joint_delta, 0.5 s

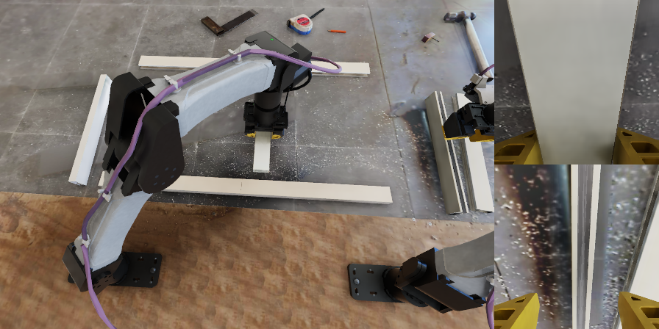R joints -29 115 89 -63 0 -26, 336 -496 80, 2 -1 -100, -5 -100 1, 52. L joints -43 143 128 -77 0 -42, 343 -16 50, -3 2 -100, -3 -100 -1, 40. Camera 51 1 566, 37 4 -93, 5 -100 -3

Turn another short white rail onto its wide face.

R492517500500494510499 L497500493517493492479
